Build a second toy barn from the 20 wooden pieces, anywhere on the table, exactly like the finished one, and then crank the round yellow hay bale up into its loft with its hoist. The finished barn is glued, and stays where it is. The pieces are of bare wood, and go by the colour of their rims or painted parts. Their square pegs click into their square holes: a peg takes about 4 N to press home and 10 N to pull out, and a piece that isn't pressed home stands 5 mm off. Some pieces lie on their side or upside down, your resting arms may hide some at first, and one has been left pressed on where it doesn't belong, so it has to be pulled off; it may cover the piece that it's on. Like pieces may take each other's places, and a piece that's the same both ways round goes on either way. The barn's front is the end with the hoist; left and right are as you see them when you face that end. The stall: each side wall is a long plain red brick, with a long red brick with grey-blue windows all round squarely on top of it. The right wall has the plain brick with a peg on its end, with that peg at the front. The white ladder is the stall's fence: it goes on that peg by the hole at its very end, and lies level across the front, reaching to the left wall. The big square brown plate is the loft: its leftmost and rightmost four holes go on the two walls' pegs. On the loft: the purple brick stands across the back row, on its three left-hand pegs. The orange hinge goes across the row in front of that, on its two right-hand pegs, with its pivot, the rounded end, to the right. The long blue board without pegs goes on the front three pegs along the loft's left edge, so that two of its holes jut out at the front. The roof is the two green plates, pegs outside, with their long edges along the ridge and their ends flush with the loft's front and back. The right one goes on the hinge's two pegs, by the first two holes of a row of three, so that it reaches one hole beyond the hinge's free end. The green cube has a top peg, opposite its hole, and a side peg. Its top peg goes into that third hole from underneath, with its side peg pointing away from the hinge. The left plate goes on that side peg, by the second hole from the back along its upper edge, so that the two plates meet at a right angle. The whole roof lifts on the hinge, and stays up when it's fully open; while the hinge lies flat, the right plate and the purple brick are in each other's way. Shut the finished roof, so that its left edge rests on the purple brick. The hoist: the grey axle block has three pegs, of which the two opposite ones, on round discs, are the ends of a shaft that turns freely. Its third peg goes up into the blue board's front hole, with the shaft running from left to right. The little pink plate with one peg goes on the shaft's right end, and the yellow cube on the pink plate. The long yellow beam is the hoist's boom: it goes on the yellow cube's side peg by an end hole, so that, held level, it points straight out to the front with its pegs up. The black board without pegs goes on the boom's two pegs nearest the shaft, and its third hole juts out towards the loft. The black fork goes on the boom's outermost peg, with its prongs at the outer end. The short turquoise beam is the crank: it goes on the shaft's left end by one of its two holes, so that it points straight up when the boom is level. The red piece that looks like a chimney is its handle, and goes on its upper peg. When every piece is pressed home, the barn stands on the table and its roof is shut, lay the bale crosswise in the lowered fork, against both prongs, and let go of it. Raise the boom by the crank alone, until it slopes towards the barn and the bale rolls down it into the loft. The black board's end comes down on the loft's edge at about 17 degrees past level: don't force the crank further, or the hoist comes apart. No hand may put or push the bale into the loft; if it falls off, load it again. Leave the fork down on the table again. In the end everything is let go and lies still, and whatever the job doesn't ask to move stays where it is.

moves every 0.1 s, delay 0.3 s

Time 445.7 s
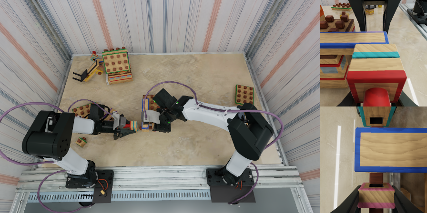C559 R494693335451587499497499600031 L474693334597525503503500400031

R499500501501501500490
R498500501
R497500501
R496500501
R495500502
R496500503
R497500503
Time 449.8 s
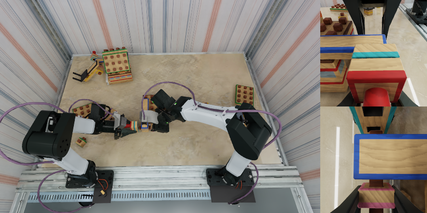C559 R492693335451587501499499600031 L475693334597525501501501400031

L500502501
L500502501
L500502500
hold
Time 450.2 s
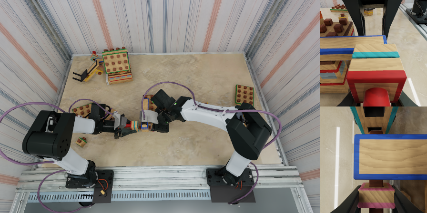C559 R492693335451587501499499600031 L475693334597525502501502400031

hold
hold
hold
hold
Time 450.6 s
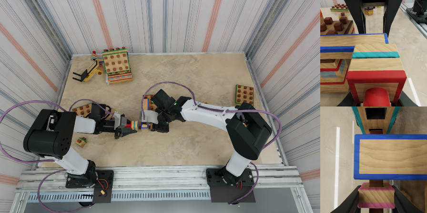C559 R492693335451587501499498600031 L475693334597525502501502400031

L501500499
L503500500
L502500500
L502500499
L501500498
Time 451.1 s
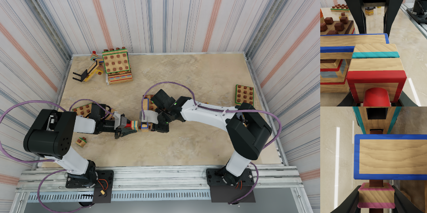C559 R492693335451587501499498600031 L475693335597525502502502400031

L501500498
L501500498
L501500498
L501500498
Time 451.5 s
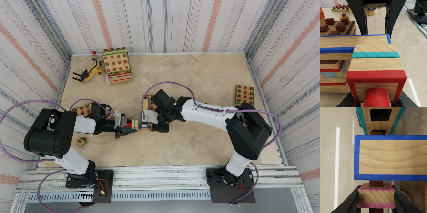C559 R492693335451587501499498600031 L475693335597524502502501400031

L501500498
hold
hold
hold
hold
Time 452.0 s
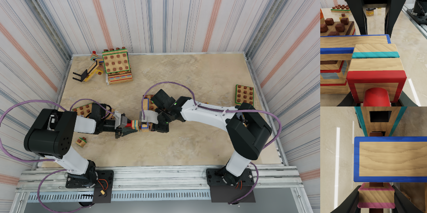C559 R492693335451587501499499600031 L475693335597524502501502400031

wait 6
L498500500
L497500500499500500490
L497500500
hold
L499499500
L499498501
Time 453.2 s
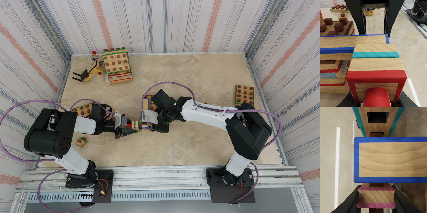C559 R492693335451587500499499600031 L475693334597524501501501400031

L499498502
L499498502
L499497503
L499497503
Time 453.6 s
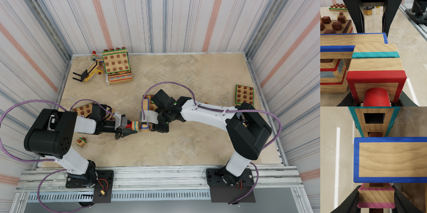C559 R492693335451587500499499600031 L475694334597525501501500400031

L499497503
L500498502
hold
hold
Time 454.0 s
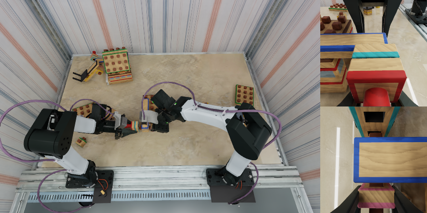C559 R492693335451587500499499600031 L475693334597524501501500400031

hold
L502499502
L504498503502499500490
L505499501
L506500498501500500490
L504503496
L503504494
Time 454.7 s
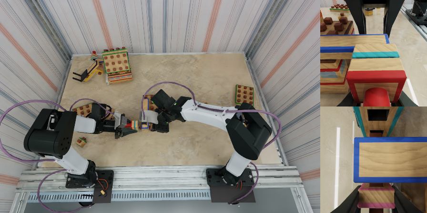C559 R492693335451587500499499600031 L475692335597524502501501400031

L503504494
L503505494
L503505494
L503504494
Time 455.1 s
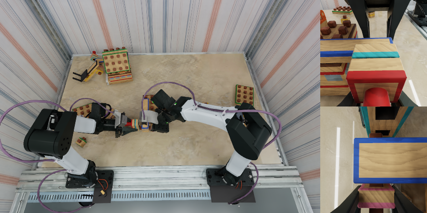C559 R492693335451587500499499600031 L476692336597523502502502400031

L502504495
L502503497
L502502498
L502502498
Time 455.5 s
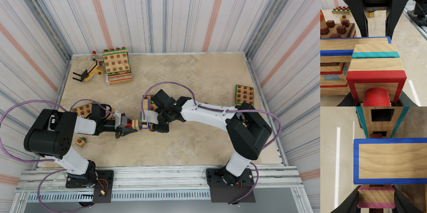C559 R492693335451587500499499600031 L476692335597523502502501400031

L501502499
hold
hold
L497501500
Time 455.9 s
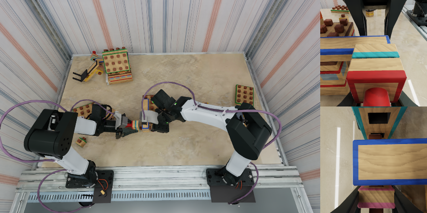C559 R492693335451587500499499600031 L476693334597524502502501400031

L494501499499499501490
L493500499
L493499502
L494498505
L496499504
L497499504
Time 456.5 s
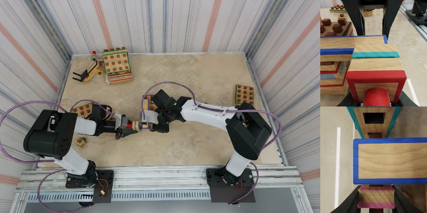C559 R492693335451587500499499600031 L476693333597524501501501400031

L497499504
L497499504
L496499504
L496499504
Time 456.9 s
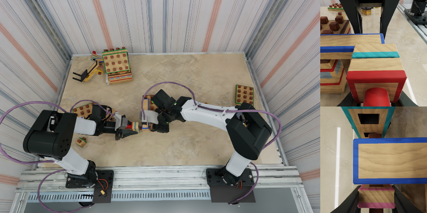C559 R492693335451587500499499600031 L476693333597525501501500400030

L496499504
L496499504
L497499503
L497499503
L497499503
L498499502
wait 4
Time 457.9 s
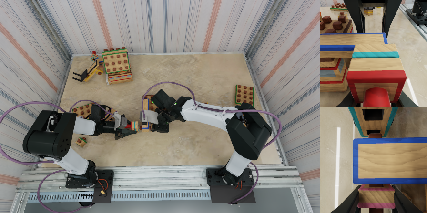C559 R492693335451587500499499600031 L475693333597525502502500400030

L501500501
L501500501501500500490
hold
hold
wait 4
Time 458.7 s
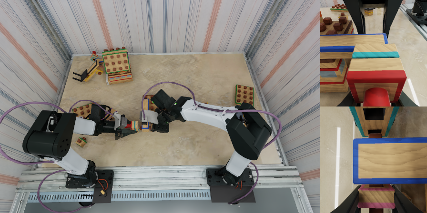C559 R492693335451587500499499600031 L475693334597524502502501400030

hold
hold
L502501499
L503501499
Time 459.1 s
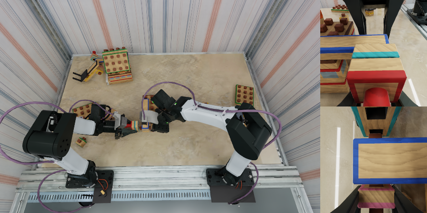C559 R492693335451587500499499600031 L475693334597524502502502400030

L502501499
L502502500
L502502500
L501502499
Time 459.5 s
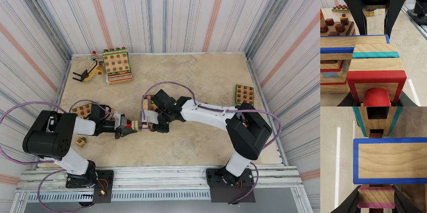C559 R492693335451587500499499600031 L475692334597524503503501400030

L501503499
L501503499
L501503499
L500502500
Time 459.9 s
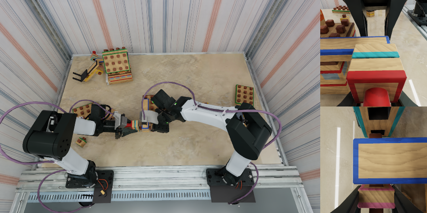C559 R492693335451587500499499600031 L476692335597524503502502400030

L499502500
hold
hold
L499502500
